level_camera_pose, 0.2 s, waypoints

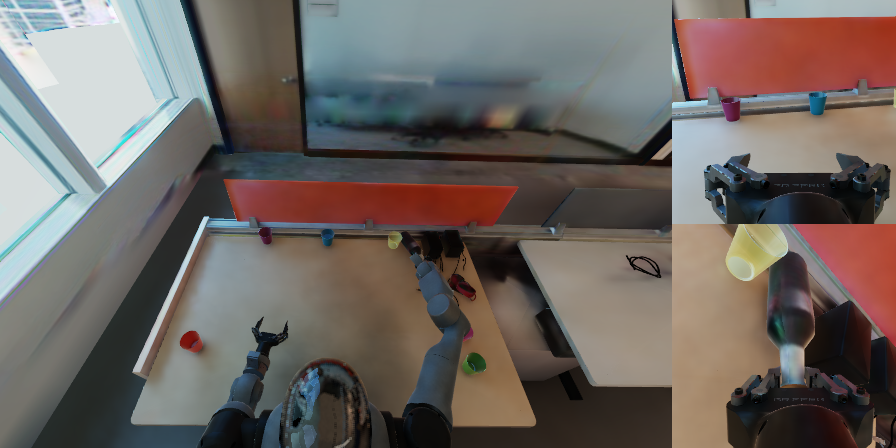R 501 1234 862, 25 66 71, 70 -63 33, 28. L -225 1131 481, 14 27 95, 99 2 -15, 102. Camera 1307, 2 74 67, 100 -3 0
R625808465525566571570437533028 L444783370514527595599502485102

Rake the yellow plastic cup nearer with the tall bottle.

R623808467519566573567437540000
